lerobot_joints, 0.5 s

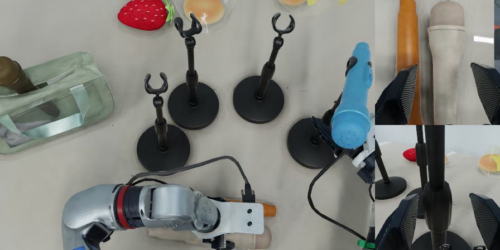R joints -37 -40 -10 29 27 11 55, 420 -212 124, 79 61 -9, 61 -79 -2, 53. L joints -75 31 -48 -24 -80 87 1, 204 -36 71, -1 -46 -89, -100 0 1, 54. Camera 59 35 903, 38 2 -92, 5 -100 0
{"right_j1.pos": -37.0, "right_j2.pos": -39.8, "right_j3.pos": -9.6, "right_j4.pos": 29.4, "right_j5.pos": 26.9, "right_j6.pos": 11.1, "right_j7.pos": 55.0, "right_grip.pos": 64, "left_j1.pos": -75.4, "left_j2.pos": 31.2, "left_j3.pos": -47.8, "left_j4.pos": -24.1, "left_j5.pos": -80.0, "left_j6.pos": 87.0, "left_j7.pos": 1.0, "left_grip.pos": 65}

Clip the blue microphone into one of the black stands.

{"right_j1.pos": -37.7, "right_j2.pos": -39.3, "right_j3.pos": -8.8, "right_j4.pos": 30.2, "right_j5.pos": 26.4, "right_j6.pos": 11.3, "right_j7.pos": 54.8, "right_grip.pos": 0, "left_j1.pos": -77.2, "left_j2.pos": 33.2, "left_j3.pos": -50.8, "left_j4.pos": -23.6, "left_j5.pos": -81.4, "left_j6.pos": 83.5, "left_j7.pos": 0.8, "left_grip.pos": 64}
